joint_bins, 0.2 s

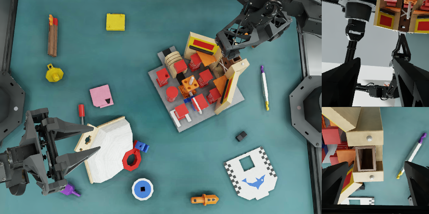R joints -23 -9 22 -1 76 41, 116 -191 172, 0 -2 -100, 42 -91 2, 66. L joints -47 -21 45 73 59 68, -108 141 230, 26 -85 -46, 92 37 -14, 37. Camera -158 14 784, 21 -3 -98, 0 -100 3

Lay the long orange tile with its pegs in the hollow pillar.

111 126 119 129 141 152 255 128 128 128 128 128 128 133
